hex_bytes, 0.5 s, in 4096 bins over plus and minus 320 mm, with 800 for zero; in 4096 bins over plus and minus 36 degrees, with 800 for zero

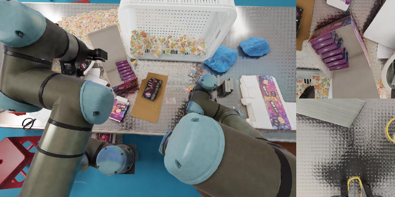R 255 838 292, 0 100 0, -9 0 -100, 19. L -226 435 342, 0 89 46, -100 0 0, 88. Camera 852, -1 93 37, 100 2 0

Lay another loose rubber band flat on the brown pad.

800800766800800800C73800800800800800800000
